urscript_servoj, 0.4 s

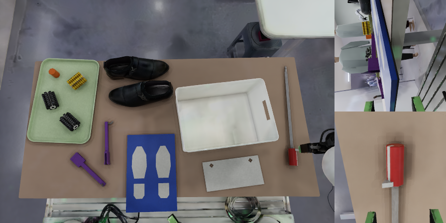R joints -24 -34 8 -158 7 125 162, 333 -500 132, -1 1 -100, 2 100 1, 56. L joints -70 57 -39 -98 62 52 -80, 88 -15 9, 80 59 -11, -9 -7 -99, 37. Camera 305 3 847, 23 -1 -97, -2 -100 0
servoj([-0.4221, -0.5896, 0.1435, -2.7639, 0.1248, 2.1811, 2.8236]) # right
rq_move(81) # right
servoj([-1.2288, 0.9893, -0.6808, -1.7039, 1.0746, 0.9026, -1.4018]) # left
rq_move(139) # left

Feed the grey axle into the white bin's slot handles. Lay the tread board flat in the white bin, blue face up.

servoj([-0.5440, -0.6214, 0.2349, -2.7915, 0.1977, 2.1864, 2.8127]) # right
rq_move(82) # right
rq_move(138) # left
